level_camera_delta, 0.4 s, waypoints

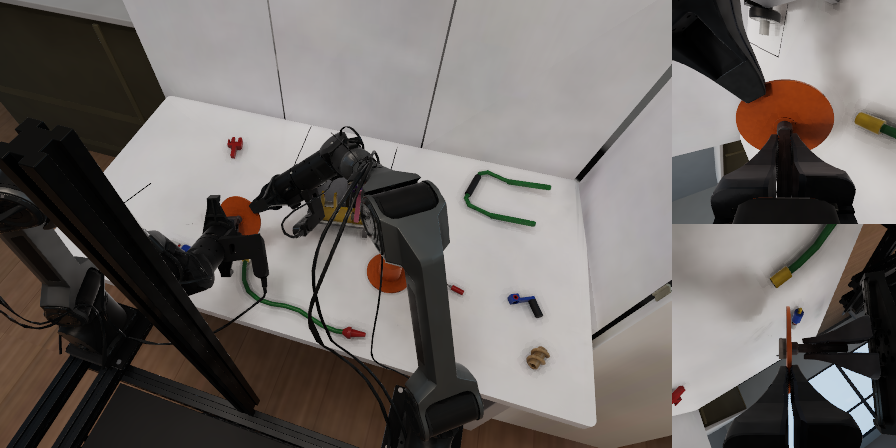R -164 674 516, -79 61 -8, -31 -51 -80, 3. L -214 694 488, 8 54 84, 5 84 -54, 10. Camera 799, 0 82 57, 100 0 0

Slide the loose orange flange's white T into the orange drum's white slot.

R500502498499500500497 L501501501500500500515
